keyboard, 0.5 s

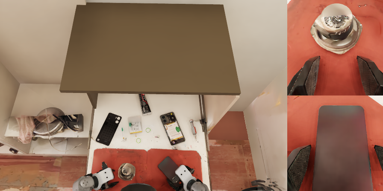R 148 1103 177, -50 67 55, 74 1 67, 82. L -117 1101 162, 67 68 29, 39 1 -92, 47. Camera 1126, 1 89 46, 100 -1 0

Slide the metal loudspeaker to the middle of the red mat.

R> f2 s1 L> d5 f2 w4 i3 l8 x1
